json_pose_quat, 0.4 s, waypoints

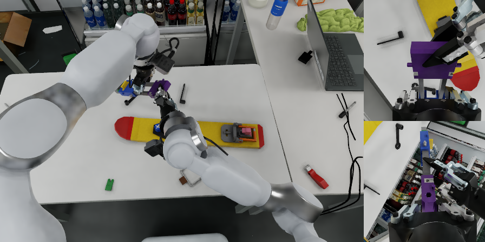R 645 88 232, 93 17 -33, 21 50 84, 24. L 680 158 184, 17 15 -97, -88 48 -8, 48. Camera 168 37 896, 47 -1 -88, -3 -100 0
{"right": {"position": [0.645, 0.088, 0.232], "rotation": [0.464, 0.362, 0.731, 0.346], "gripper": 0.024}, "left": {"position": [0.680, 0.158, 0.184], "rotation": [0.111, -0.511, 0.852, 0.022], "gripper": 0.048}}

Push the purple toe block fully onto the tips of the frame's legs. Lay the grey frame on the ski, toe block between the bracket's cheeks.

{"right": {"position": [0.644, 0.089, 0.232], "rotation": [0.461, 0.359, 0.734, 0.345], "gripper": 0.039}, "left": {"position": [0.678, 0.155, 0.183], "rotation": [0.106, -0.508, 0.855, 0.020], "gripper": 0.034}}
